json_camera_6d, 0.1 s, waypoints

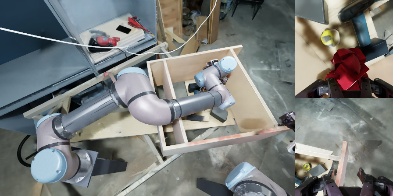R 563 139 574, 30 28 91, 33 87 -37, 64. L 444 -120 977, 20 13 97, -92 -32 23, 51. Camera 966, -8 -43 -90
{"right": {"position": [0.563, 0.139, 0.574], "rotation": [0.897, -0.410, -0.167, 0.329, 0.869, -0.369], "gripper": 0.064}, "left": {"position": [0.444, -0.120, 0.977], "rotation": [-0.345, 0.937, -0.058, -0.917, -0.324, 0.233], "gripper": 0.051}}

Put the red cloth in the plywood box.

{"right": {"position": [0.563, 0.140, 0.574], "rotation": [0.897, -0.408, -0.169, 0.326, 0.871, -0.368], "gripper": 0.063}, "left": {"position": [0.444, -0.120, 0.974], "rotation": [-0.343, 0.938, -0.059, -0.917, -0.320, 0.236], "gripper": 0.088}}
